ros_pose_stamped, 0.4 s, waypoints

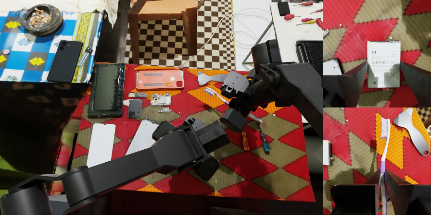R 380 -206 64, 11 22 -97, 86 -50 -1, 7. L 247 -77 25, 22 -15 -96, -56 -83 0, 59. Camera 133 -14 677, 34 3 -94, 8 -100 0
right_pose: {position: {x: 0.3796, y: -0.2062, z: 0.0644}, orientation: {x: -0.860, y: -0.495, z: -0.104, w: 0.065}}
right_gripper: {position: 0.0067}
left_pose: {position: {x: 0.2467, y: -0.0775, z: 0.0246}, orientation: {x: 0.947, y: -0.292, z: 0.130, w: 0.038}}
left_gripper: {position: 0.0594}

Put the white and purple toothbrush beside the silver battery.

right_pose: {position: {x: 0.3795, y: -0.2062, z: 0.0643}, orientation: {x: -0.860, y: -0.495, z: -0.104, w: 0.065}}
right_gripper: {position: 0.0000}
left_pose: {position: {x: 0.2457, y: -0.0769, z: 0.0139}, orientation: {x: 0.946, y: -0.294, z: 0.128, w: 0.038}}
left_gripper: {position: 0.0503}
